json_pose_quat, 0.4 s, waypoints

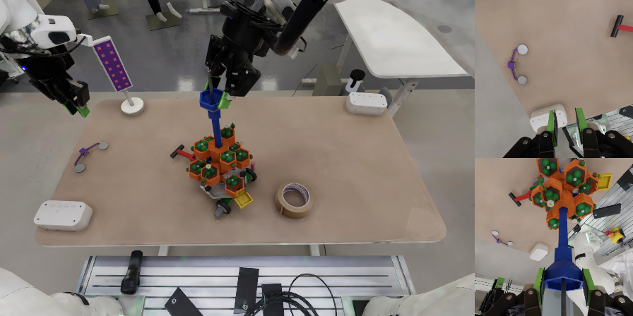R 378 48 374, -26 42 -87, -85 -53 0, 51. L 435 403 283, 0 0 -100, -27 -96 0, 28. Camera -10 -1 721, 56 2 -83, 0 -100 -2
{"right": {"position": [0.378, 0.048, 0.374], "rotation": [0.124, -0.845, 0.471, 0.221], "gripper": 0.051}, "left": {"position": [0.435, 0.403, 0.283], "rotation": [0.002, 0.991, -0.135, -0.001], "gripper": 0.028}}

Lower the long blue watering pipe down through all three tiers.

{"right": {"position": [0.377, 0.047, 0.351], "rotation": [0.126, -0.845, 0.471, 0.221], "gripper": 0.011}}
